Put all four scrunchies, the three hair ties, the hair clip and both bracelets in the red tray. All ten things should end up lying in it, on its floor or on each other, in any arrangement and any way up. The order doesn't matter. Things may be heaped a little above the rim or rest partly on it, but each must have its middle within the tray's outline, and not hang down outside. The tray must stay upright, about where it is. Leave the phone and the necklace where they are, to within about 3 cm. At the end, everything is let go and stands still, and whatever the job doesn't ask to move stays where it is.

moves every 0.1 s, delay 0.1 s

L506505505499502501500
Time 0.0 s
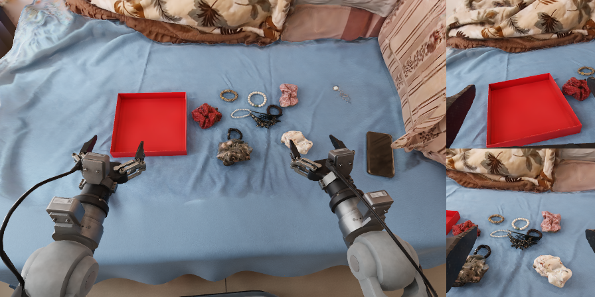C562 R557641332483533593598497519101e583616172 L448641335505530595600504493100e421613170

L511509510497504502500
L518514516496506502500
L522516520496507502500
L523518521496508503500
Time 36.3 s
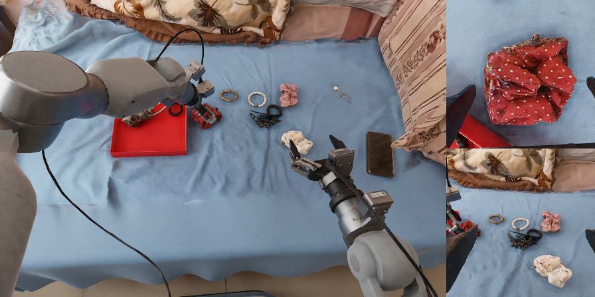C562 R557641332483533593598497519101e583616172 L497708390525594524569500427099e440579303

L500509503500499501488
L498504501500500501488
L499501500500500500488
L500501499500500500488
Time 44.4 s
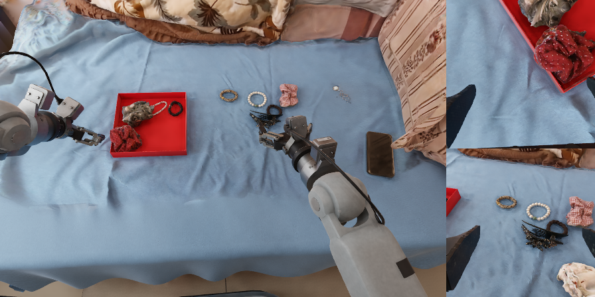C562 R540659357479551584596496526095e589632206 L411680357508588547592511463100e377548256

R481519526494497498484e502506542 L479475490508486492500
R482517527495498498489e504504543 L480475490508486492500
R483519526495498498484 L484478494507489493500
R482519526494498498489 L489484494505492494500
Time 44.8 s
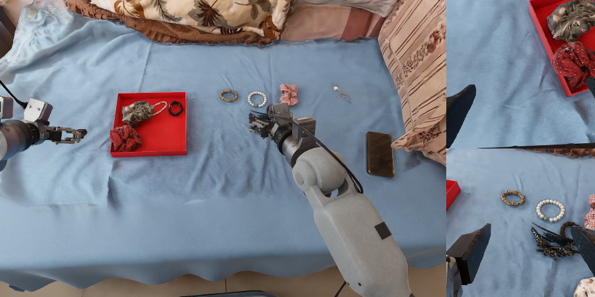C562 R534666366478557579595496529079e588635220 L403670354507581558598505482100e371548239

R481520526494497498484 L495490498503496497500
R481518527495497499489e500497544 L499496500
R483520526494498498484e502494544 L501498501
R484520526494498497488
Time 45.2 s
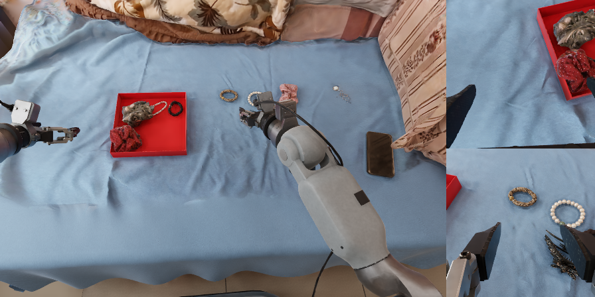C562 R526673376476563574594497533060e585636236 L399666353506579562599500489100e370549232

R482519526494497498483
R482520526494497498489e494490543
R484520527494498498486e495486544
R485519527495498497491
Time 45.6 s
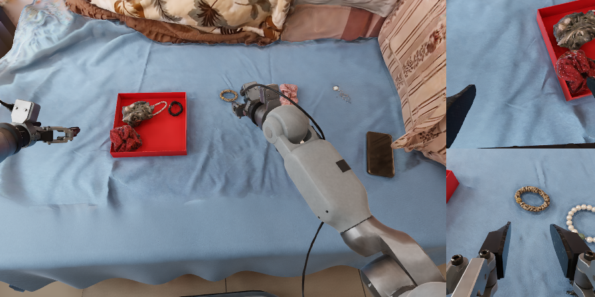C562 R519681387475570567593498537041e582633253 L399666353506578562599500489100e370549232

R491512516497499498494
R491511513497499499500e499488525
R491513515496499499500e500485529
R493511517497498497500
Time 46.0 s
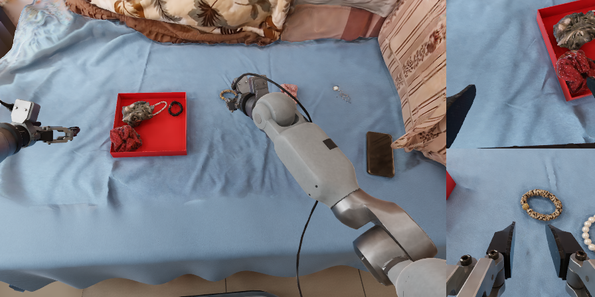C562 R513688395475575561592498539032e579628266 L399666353507578562599500489100e370549232

R496507510
R496507507
R496508508499500499500e502488517
R494507507498499499500e503486520
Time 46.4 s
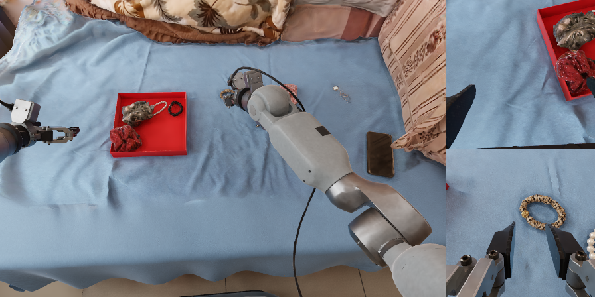C562 R511691399476577559592498540032e577625273 L399666353506578562599500489100e370549232

R499505508
R500505506
R497506504499500500500
R495505505e500489514
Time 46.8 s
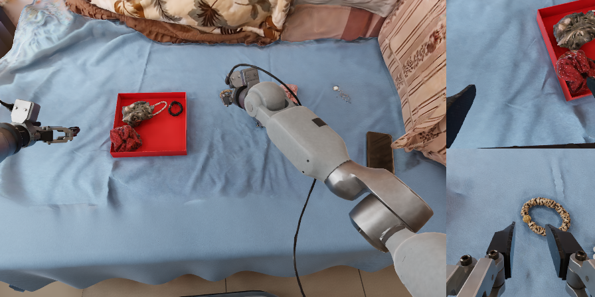C562 R510693402476578558591497541032e577621279 L399666353506578562599500489100e370549232

R496504506499499500500e502487516
R502503504
R503501502
hold
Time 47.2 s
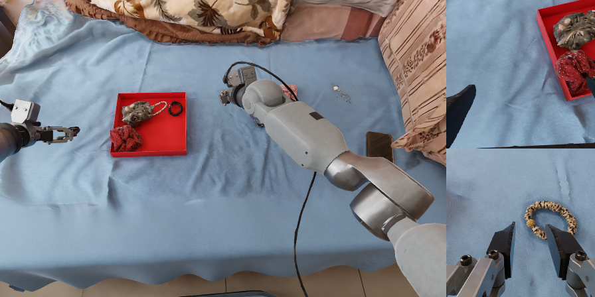C562 R508694403476579557591498542032e577618282 L399666353506578562599500489100e370549232

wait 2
R497510508
R493521514
R495521512
R500517509
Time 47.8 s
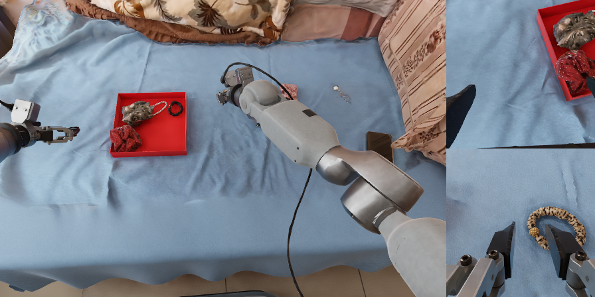C562 R506699407475578557591499542032e572616286 L399666353506578562599500489100e370549232

R502510508
R499507505e493491510
R499504503500500499490e497492509
R501503502500500498490
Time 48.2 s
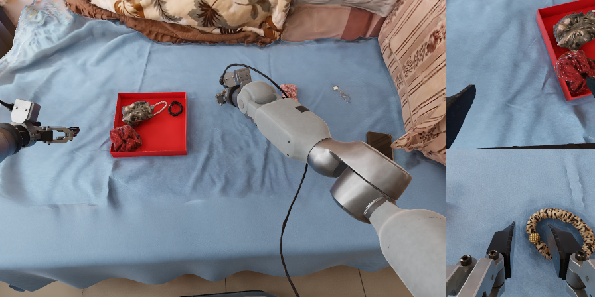C562 R505703409475579557591499541031e567613289 L399666353506578562599500489100e370549232

R499502501500500499471
R498501500500500500476
R499500500500500500487
R499499500500500500491
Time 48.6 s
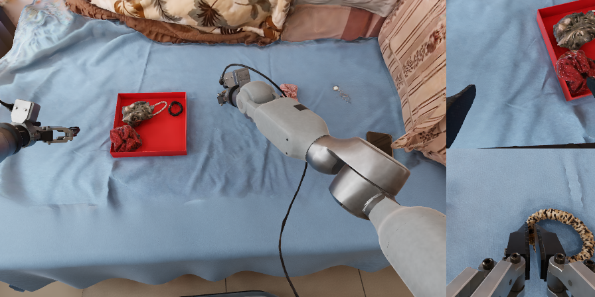C562 R506704410476579557591498541010e566612290 L399666353506578562599500489100e370549232

R499499500500500500491
R499499500500500500491
R499492500
R499485500
R499474501
R499467499
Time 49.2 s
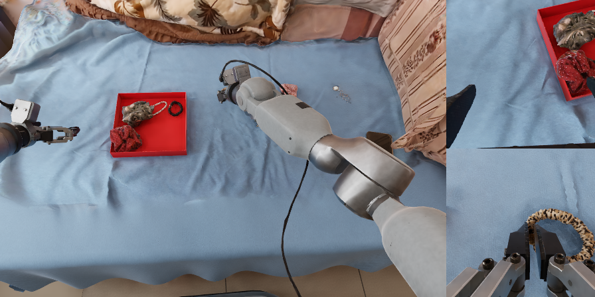C562 R506699410477579556591497541010e569612290 L399666353506578562599500489100e370549232

R497477500e516495502
R495491500e507495503
hold
hold
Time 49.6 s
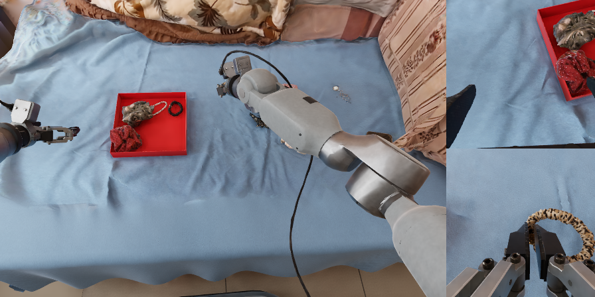C562 R505693410476579556591498541010e573611290 L399666353506578562599500489100e370549232

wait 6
R493498495500498500491
R486497490500495500491
R477497482500493500491
R473497478500491500491
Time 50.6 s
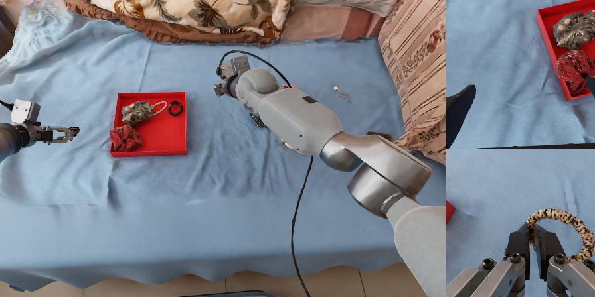C562 R503691408475579556590498544010e574611290 L399666353506578562599500489100e370549232

R470496476500490500491e508495503
R471496477499491500491e508492506
R472494479500491499491
R471493479500490500491
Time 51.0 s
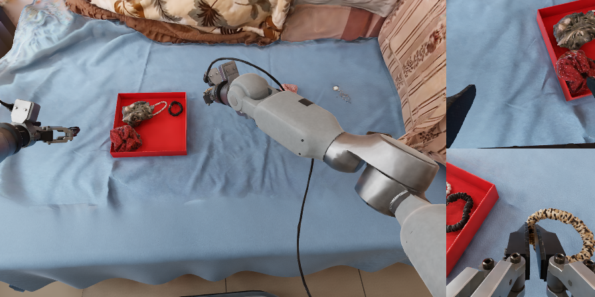C562 R490689398467579552583498556010e577610291 L399666353506578562599500489100e370549232

R471494478500490500491
R473494479500491499491
R471494477500491500491e500490509
R469494477500490500491e499488510
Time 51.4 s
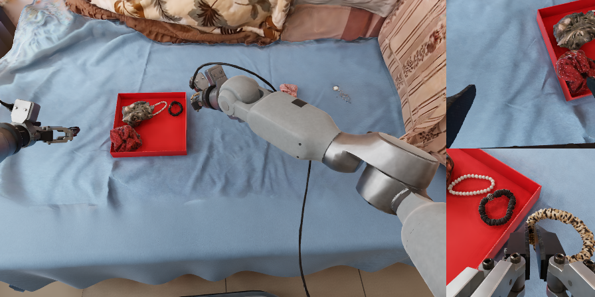C562 R479687389461579547575498566010e577609292 L399666353506578562599500489100e370549232

R472498479501490499491
R471500479501491500491
R469506477500490500491
R471511478500490500491e487493508
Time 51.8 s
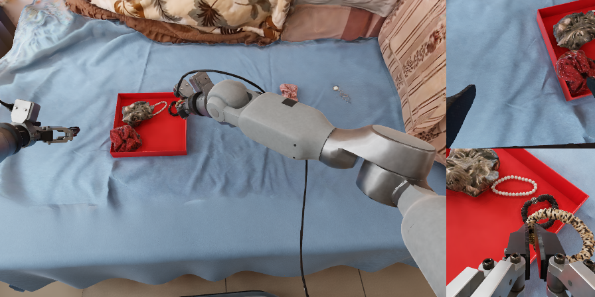C562 R467686380455579542566498575010e575606294 L399666353506578562599500489100e370549232

R479518484500494499491e486494507
R488522490500496499491
R491519492
R497519495
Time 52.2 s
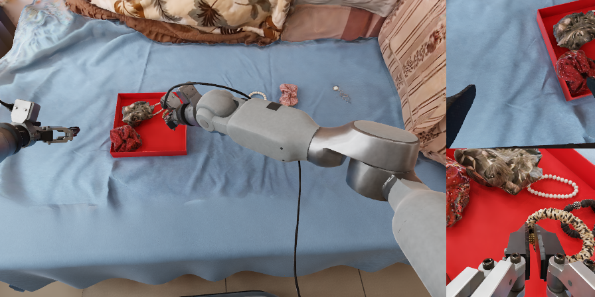C562 R459692374451578538559498581010e570605296 L399666353506578562599500489100e370549232

R498517496
R499515497
R500512498
R499510498e494498502
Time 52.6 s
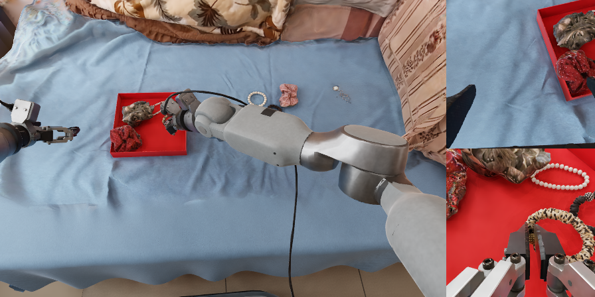C562 R458697374451578538559498581010e567607295 L399666353506578562599500489100e370549232

R498510497e494498502
R499509499
R499506500
R500505499500499499518
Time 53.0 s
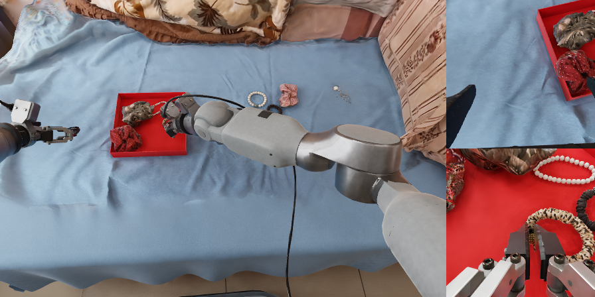C562 R457701373451578538559498581010e565606295 L399666353506578562599500489100e370549232

R500505498500499499518
R499504499500500500514
R499502499
R499502498
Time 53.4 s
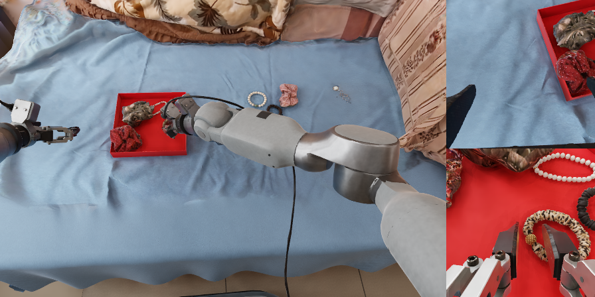C562 R457702373451579538559497581026e564607295 L399666353506578562599500489100e370549232

R499501498
hold
hold
hold
hold
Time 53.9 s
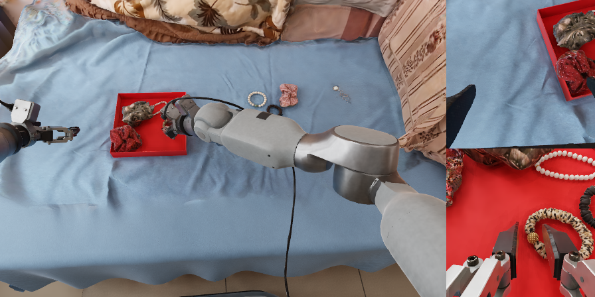C562 R457702373451579538559497581026e565607295 L399666353506578562599500489100e370549232

hold
R502493498
R505485497
R513477499500503500500
R517471500500505500500
R521475502500505501500
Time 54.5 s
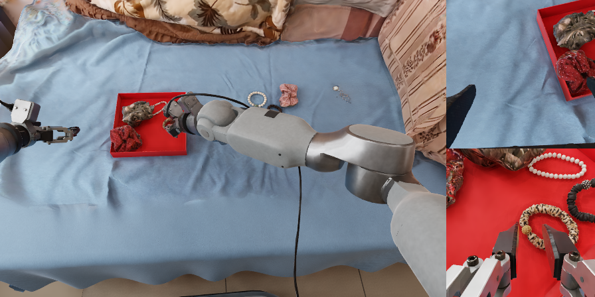C562 R461698372453579539560497580026e570606295 L399666353506578562599500489100e370549232

R524481505500505502500
R530491508500506501500
R531497509500506500500e521493499
R531500509499506500500e518492500
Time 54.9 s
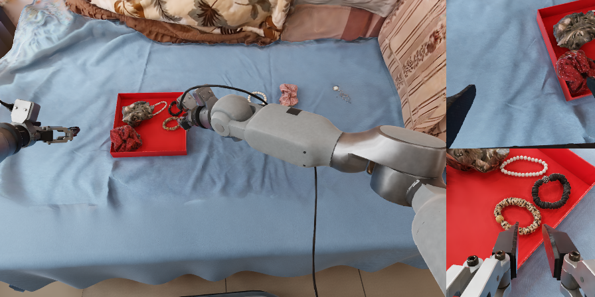C562 R473691375456579543568498574026e582605294 L399666353506578562599500489100e370549232

R532500512500505500500
R532500513501506500500
R532501512500506500500
R531502510499506500500
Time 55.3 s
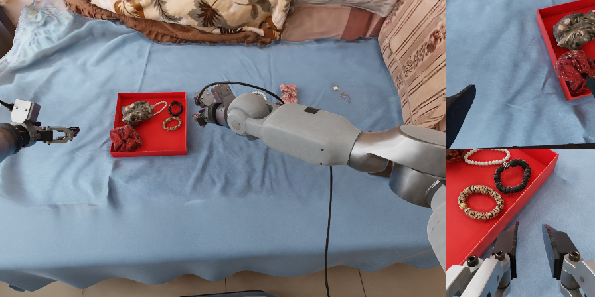C562 R486691380460579547573497568026e589603293 L399666353506578562599500489100e370549232

R532501512500506500500
R532501512500506500500
R533501511500506500500
R533501512500507501500
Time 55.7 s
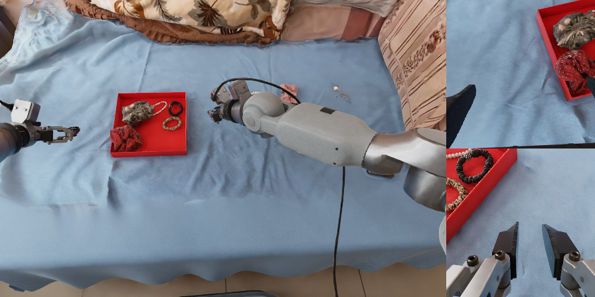C562 R498691384464579549579497562026e594602291 L399666353506578562599500489100e370549232

R532501512500507501500
R533502512500506500505
R534502513500506500505
R535502513500507500500
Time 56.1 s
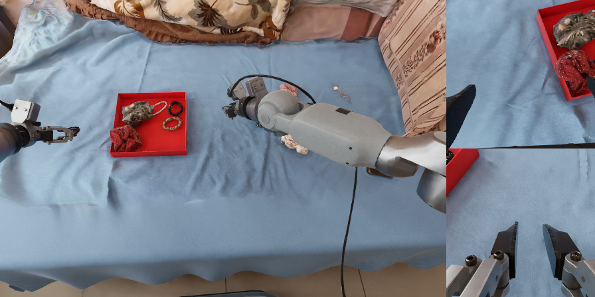C562 R511692389468579553584498555028e599601288 L399666353506578562599500489100e370549232

R534502512500507500500
R521501507500504500500
R519502507500503500500
R519502507500504500500
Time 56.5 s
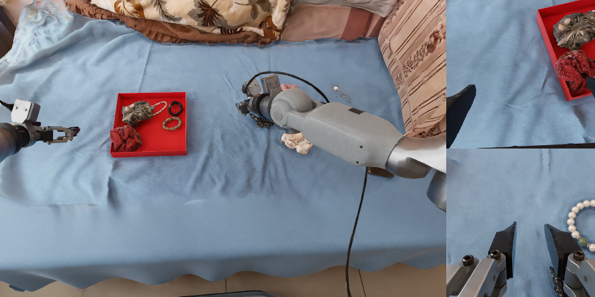C562 R521692393472579555587498549030e602601287 L399666353506578562599500489100e370549232

R523502508500505500500
R514501505e504495502
R511502505e502495503
R512503506500501499500
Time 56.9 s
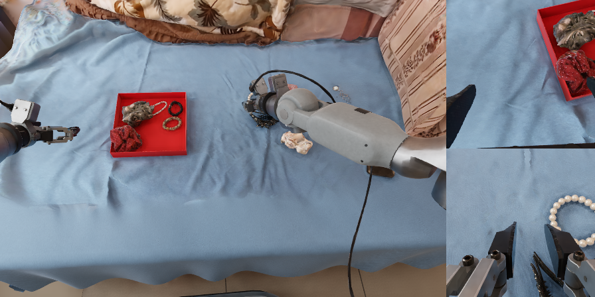C562 R527693395474579556589498545030e603600286 L399666353506578562599500489100e370549232

R513503506500502499500
R510502505
R508502505500502500500
R509502505
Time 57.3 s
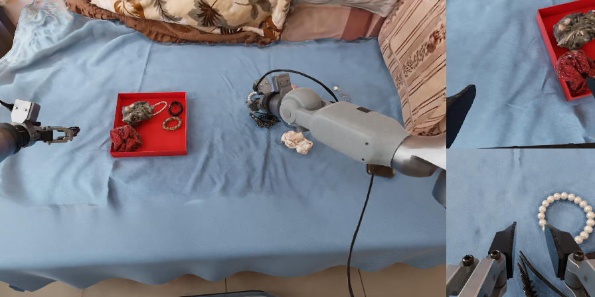C562 R531694397475579556590498543030e603599287 L399666353506578562599500489100e370549232

R508501505
R506501503500501500500
R504500503
R502499502
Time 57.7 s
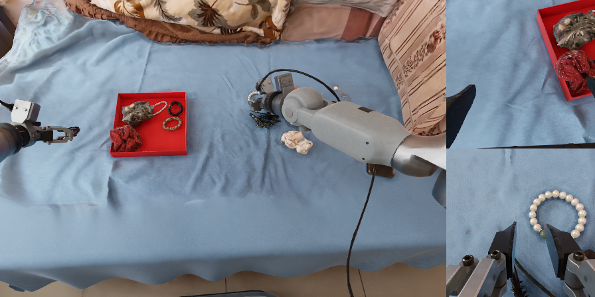C562 R533695398476579556591497542030e603599287 L399666353506578562599500489100e370549232

R502499502
R501499502
hold
hold
hold
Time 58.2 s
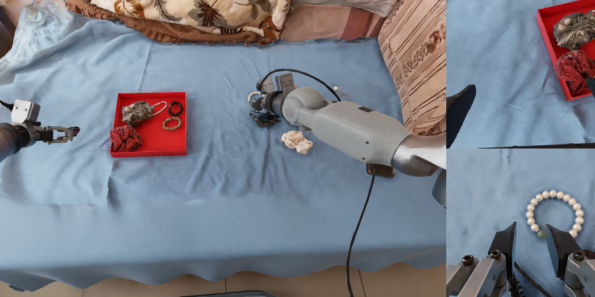C562 R534695398476579556591497542030e602600287 L399666353506578562599500489100e370549232

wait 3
R497510507
R494520515
R497520514
R503516511
R504510508
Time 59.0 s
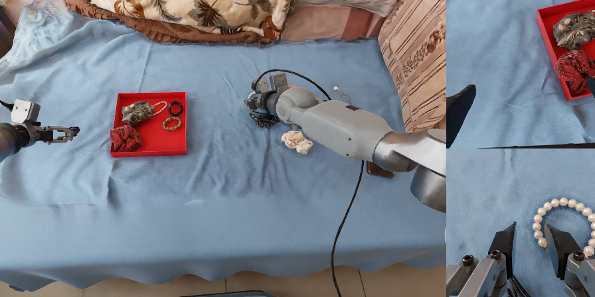C562 R530701403475579556591498542030e596602290 L399666353506578562599500489100e370549232

R502508504
R501505502500500500489
R501504502500500500489
R501503500500500499473
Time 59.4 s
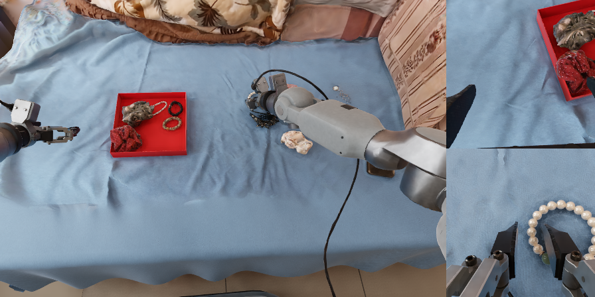C562 R531703405476579557591498541024e592603291 L399666353506578562599500489100e370549232

R501502499500500499478
R501502499500500499489
R501502499500500500491
R500502499500500500491
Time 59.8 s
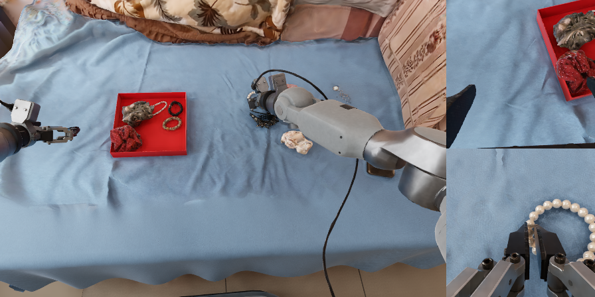C562 R531703405476579557591498541010e592602291 L399666353506578562599500489100e370549232

R501502499500500499491
R501494499
R501486498
R500473500
R498463503
R495473504
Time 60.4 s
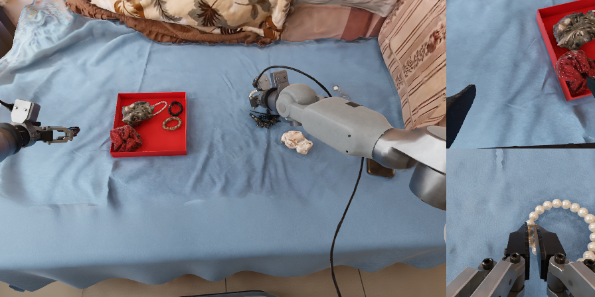C562 R532699404478580556591497541010e595601291 L399666353506578562599500489100e370549232

R495488503
R498499499
hold
hold
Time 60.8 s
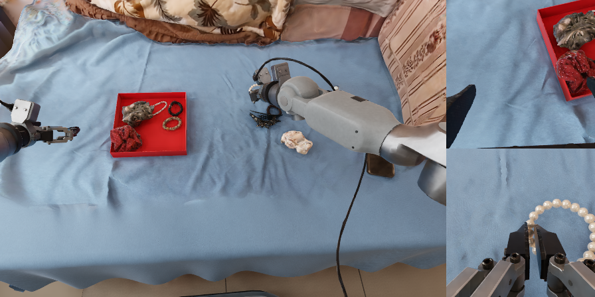C562 R531693405477579557591497541010e598599291 L399666353506578562599500489100e370549232

hold
hold
R494499496
R486498492499499501491
R475497486
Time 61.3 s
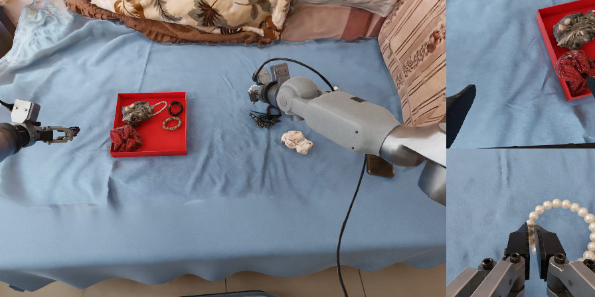C562 R530692404477579557591497541010e598599290 L399666353506578562599500489100e370549232

R471496484500499502491
R465496481500498503491
R466497481499498502491
R467496483500498502491
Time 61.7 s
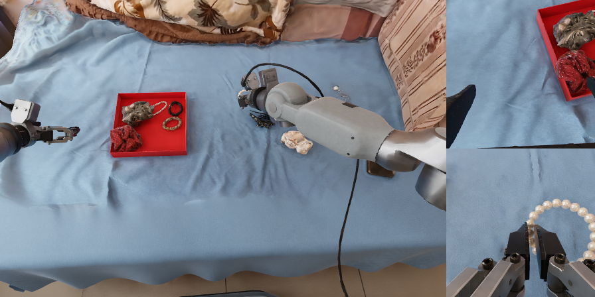C562 R520692397475579556591499542010e598601290 L399666353506578562599500489100e370549232

R466495483
R467496482499498502491
R466495482499498502491
R469495483500499502491
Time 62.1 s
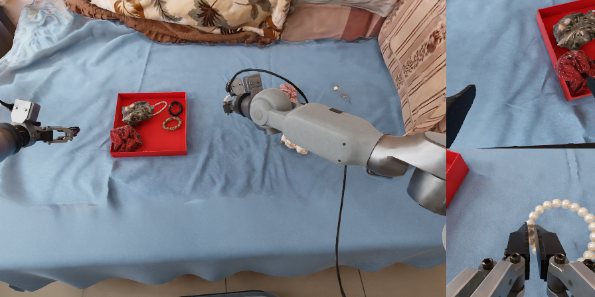C562 R507690391472579555590501544010e595603289 L399666353506578562599500489100e370549232

R467497481499498502491
R467497481
R468495483500498502491
R468496481500498502491
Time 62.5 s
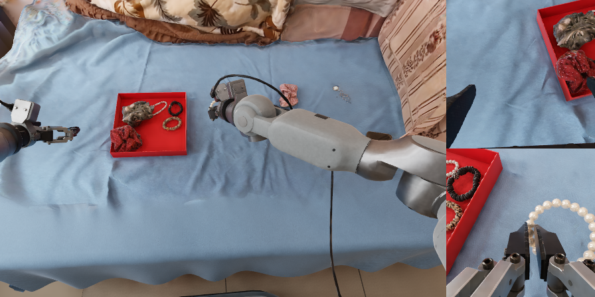C562 R495689384470579553589503546010e591606289 L399666353506578562599500489100e370549232

R469496482500499502491
R467496482
R468496482499498502491
R468496482499498502491
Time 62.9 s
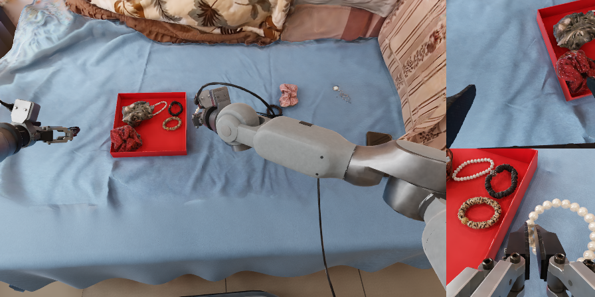C562 R484688376468579553588505547010e587609288 L399666353506578562599500489100e370549232

R469496483
R468499481499499502491
R468501481499498503491e485503502
R471505483e484503502
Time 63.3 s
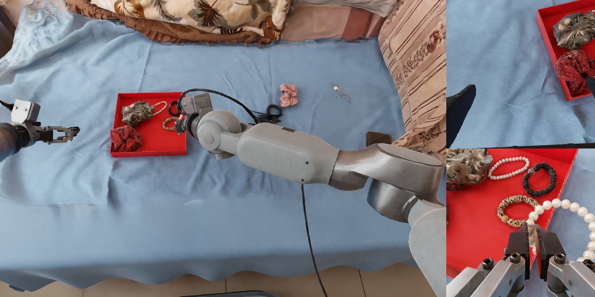C562 R471687369465578551587508548010e580611288 L399666353506578562599500489100e370549232

R472508484
R475513486500499501491
R482518488
R490517493
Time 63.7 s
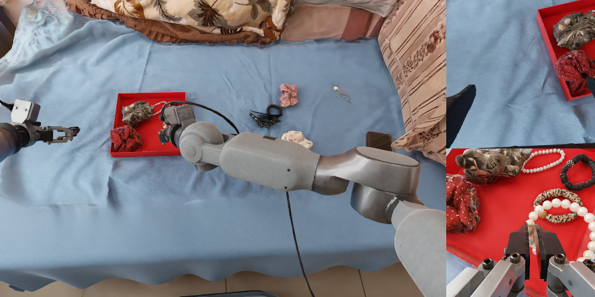C562 R460690363463578550586509550010e574613288 L399666353506578562599500489100e370549232

R493515495
R495513498
R497513499
R498510499
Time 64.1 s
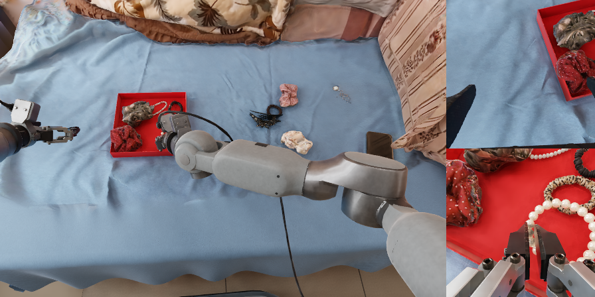C562 R458696361463578550586509550010e570615287 L399666353506578562599500489100e370549232

R498508499
R498508499
R497507499
R498505499
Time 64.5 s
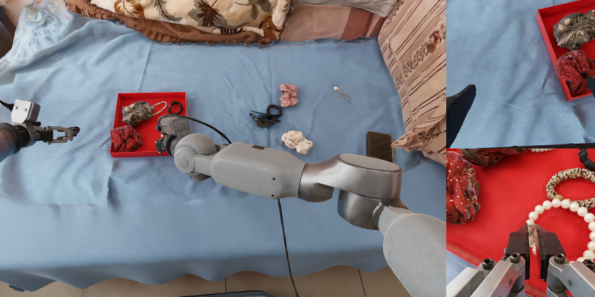C562 R457699361463578550586509549010e568616286 L399666353506578562599500489100e370549232

R498504499500499500515
R498503500500499501515
R499502500500500500512
hold
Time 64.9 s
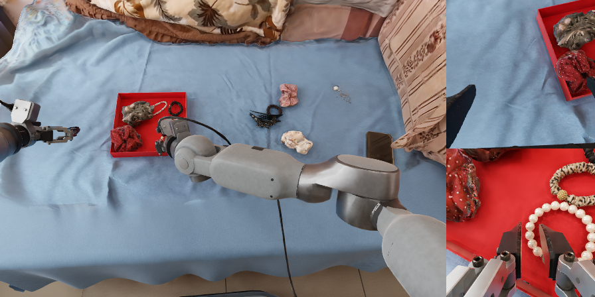C562 R457701361462578550586510550022e568616286 L399666353506578562599500489100e370549232

hold
hold
hold
R502493498
R506485496
